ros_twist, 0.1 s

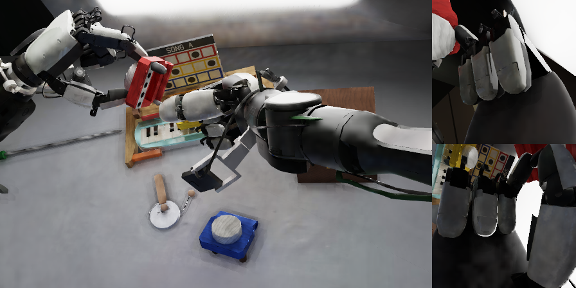R 439 64 203, 25 92 32, -75 -2 66, 10, tips 40 91 66, 42 55 72, 22 76 5, 36 77 -8, 48 76 -26. L 485 128 222, -32 -92 -25, 62 -40 68, 42, tips 37 -100 66, 37 -31 69, 23 -70 6, 37 -68 -8, 51 -65 -21. Camera 6 -211 719, 56 29 -77, 20 -96 -22

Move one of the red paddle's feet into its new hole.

right_twist: {linear: {x: -0.017, y: 0.024, z: -0.013}, angular: {x: -0.03, y: 0.04, z: 0.00}}
right_gripper: {position: 0.000}
right_thumb: {thumb_x: 0.000, thumb_y: 0.000, thumb_z: 0.000}
right_index: {index_x: 0.000, index_y: 0.000, index_z: 0.000}
right_middle: {middle_x: 0.000, middle_y: 0.000, middle_z: 0.000}
right_ring: {ring_x: 0.000, ring_y: 0.000, ring_z: 0.000}
right_little: {little_x: 0.000, little_y: 0.000, little_z: 0.000}
left_twist: {linear: {x: 0.000, y: 0.000, z: 0.000}, angular: {x: 0.00, y: 0.00, z: 0.00}}
left_gripper: {position: 0.000}
left_thumb: {thumb_x: 0.000, thumb_y: 0.000, thumb_z: 0.000}
left_index: {index_x: 0.000, index_y: 0.000, index_z: 0.000}
left_middle: {middle_x: 0.000, middle_y: 0.000, middle_z: 0.000}
left_ring: {ring_x: 0.000, ring_y: 0.000, ring_z: 0.000}
left_little: {little_x: 0.000, little_y: 0.000, little_z: 0.000}
